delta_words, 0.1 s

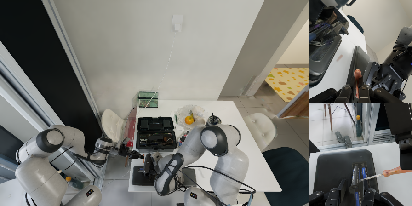R -54 1099 355, -57 82 9, 16 0 99, 36. L -72 1052 439, 96 16 -24, -3 -77 -64, 10. Camera 1146, 1 73 69, 100 -2 0

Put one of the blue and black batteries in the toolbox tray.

R right 0 close 3 L close 10
